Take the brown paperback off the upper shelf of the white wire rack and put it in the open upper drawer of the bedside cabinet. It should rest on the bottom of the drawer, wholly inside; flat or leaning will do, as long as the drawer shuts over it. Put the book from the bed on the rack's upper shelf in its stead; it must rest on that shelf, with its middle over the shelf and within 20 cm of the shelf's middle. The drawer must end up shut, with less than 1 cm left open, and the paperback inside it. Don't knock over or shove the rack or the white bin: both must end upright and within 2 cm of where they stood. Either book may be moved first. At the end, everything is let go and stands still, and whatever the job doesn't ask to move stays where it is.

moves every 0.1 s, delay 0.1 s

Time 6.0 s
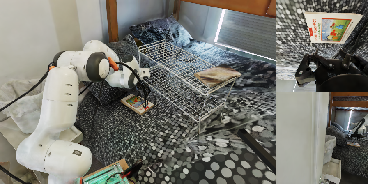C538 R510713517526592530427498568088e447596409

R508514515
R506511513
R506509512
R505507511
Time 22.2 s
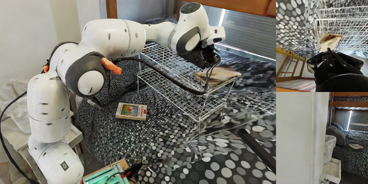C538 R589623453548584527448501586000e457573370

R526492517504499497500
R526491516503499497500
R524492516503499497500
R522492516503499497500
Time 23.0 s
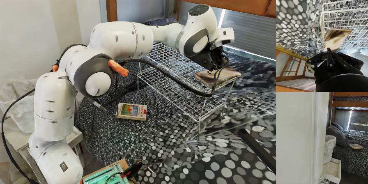C538 R597623451550583526452501588000e462576372

R514493518503498498500
R511493519503498498500
R509492520503497498500
R508492520503497498500
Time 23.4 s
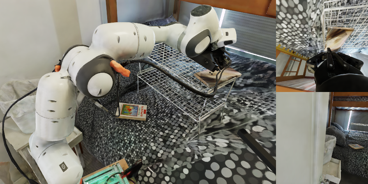C538 R598623450550583526452501588000e463577373

R508492519503497498500
R508492519502497498500
R508493519502497498500
R508493519502497498500
R508493519502497498500
R508493519502497498500
R508493519502497498500
R507493518502498498500
R506492514502498498500
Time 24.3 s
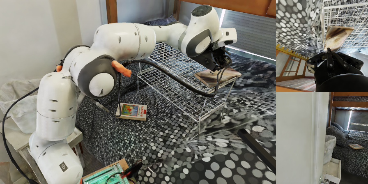C538 R599623453550582527451501587000e464578374

R504492510
R502491505
R501491503
R501491503
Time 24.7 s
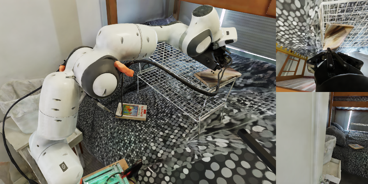C538 R600623455550582528450500587000e465579375

R501492502
R500492502
R500493502
R500493502
R500493502
R500493502
R500494502
R500495501
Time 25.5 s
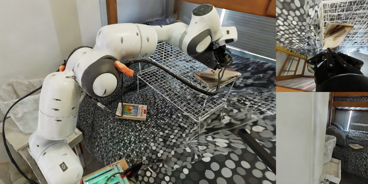C538 R600622455550581529450500587000e465579375

R500497501
hold
hold
hold
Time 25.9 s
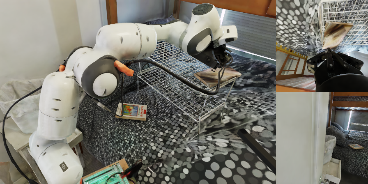C538 R601621455551581529450500587000e467580376

hold
R514505502501501498500
R528510505502501496500
R536513507503501495500
R545517509503500494500
R550518510503500494500
R548515509503500494500
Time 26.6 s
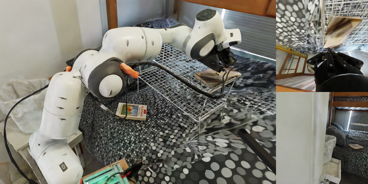C538 R611626457554578531450500587000e472585379

R550515510503501494500
R551514511504501494500
R548512511504500494500
R549515512504500494500
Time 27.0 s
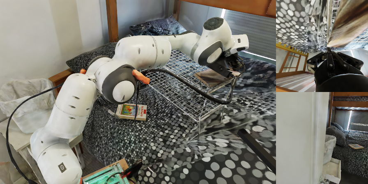C538 R622630459558575532451501587000e480593382

R547517512505500494500
R541515511505500495500
R533517509504500496500
R526516508503500497500
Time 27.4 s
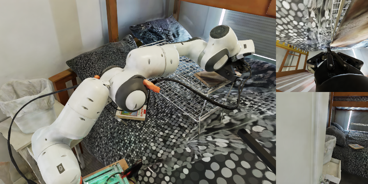C538 R633637462561572533451502587000e488605386

R521515506503500498500
R515509504503500499500
R512508502503500499500
R509507500503500500500
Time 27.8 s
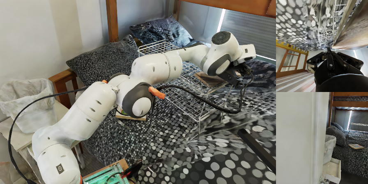C538 R635641463562571533451502587000e491611387

R507507498503500500500
R506506498
R506506497
R505507497
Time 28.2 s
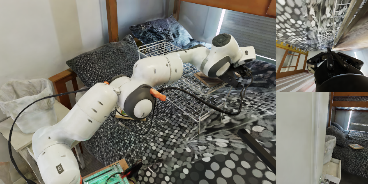C538 R636643464562571533451502587000e492613387

R505508497
R504508497
R503506497
R503504497
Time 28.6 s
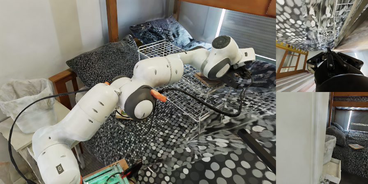C538 R637645464562571533451502587000e492614387

R502502496
R502501496
R502501496
R502501496
R502502496
R502502496
R502502496
R502502496
R502502496
R502502496
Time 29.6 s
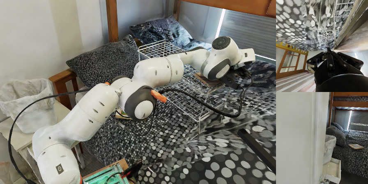C538 R637645464562571534451501587000e493614387

R501501497
hold
hold
R498500500
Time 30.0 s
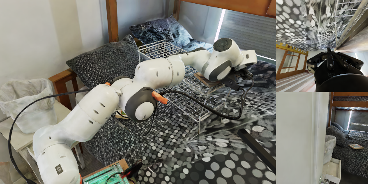C538 R638646463562570535451500587000e493614386

hold
hold
hold
R498499499
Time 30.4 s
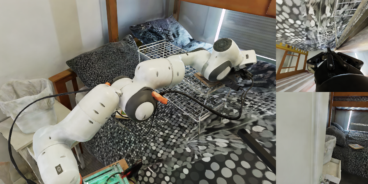C538 R638646463562570535451500587000e493614386

R498499499
R498499499
R498499499
R495498505
R493498511500499499500
R491498517500498499500
R490499521501497498500
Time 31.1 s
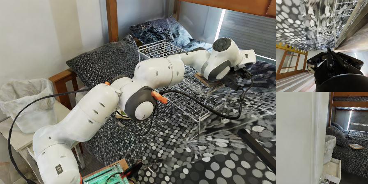C538 R636645465562570536450499587000e492614387

R491500522501497498500
R492500522501498497500
R492501521500498498500
R491501522500498498500
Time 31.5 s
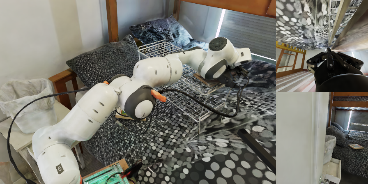C538 R634645471562568539447499585000e491614388

R494501516
R495502515500499498500
R495502514
R495503513500499499500
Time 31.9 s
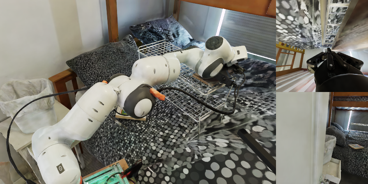C538 R631644476562567541446499584000e491614390

R496503511
R497503510
R497503510499499499500
R496503511
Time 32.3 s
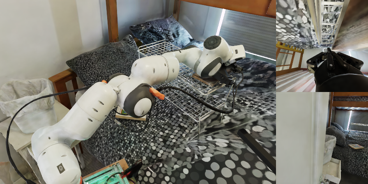C538 R630644478562567541445499583000e490614390

R495503512
R496503511
R497503508
R499503505
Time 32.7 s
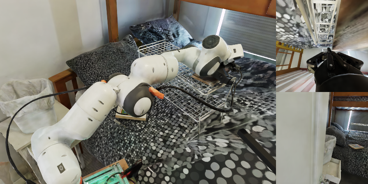C538 R629644480562567542444499583000e490614391

R500503503
R501503503
R501503503
R501503503
R501503503
R501503503
R501503502
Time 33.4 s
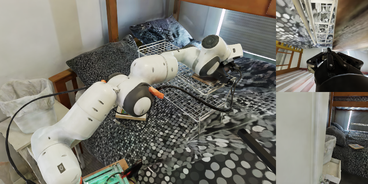C538 R628644481562567542444500583000e490614391

R501503502
R502503501
R503502500
R503502500
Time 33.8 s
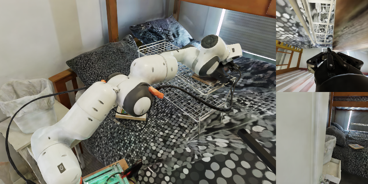C538 R628645481562567542443500582000e489614391

R503502500
R503501500
R503501500
R503500500
R503500500
R503500500
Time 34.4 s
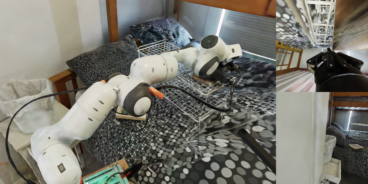C538 R628645481562567542444500583000e489614391

R503499500
R503499500
R503499500
R500499493498500503500
R497499487496501506500
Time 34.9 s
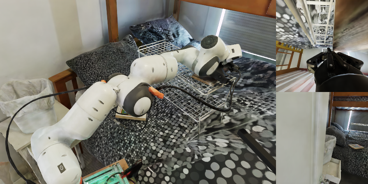C538 R628645481561568541444500583000e489614391

R491499489495500507500
R485497493495500507500
R481495504497498506500
R478494512498497505500
